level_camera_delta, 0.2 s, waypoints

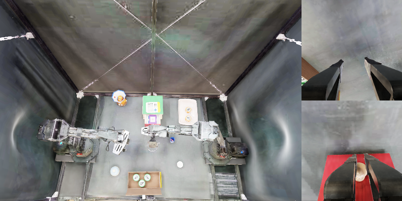R 28 1203 335, 0 98 21, -100 0 -1, 9. L -146 1148 212, 16 99 -6, 38 -1 93, 29. Camera 1258, 1 90 43, 100 -1 0

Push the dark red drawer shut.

R497497545501502502499 L500500500500500500502
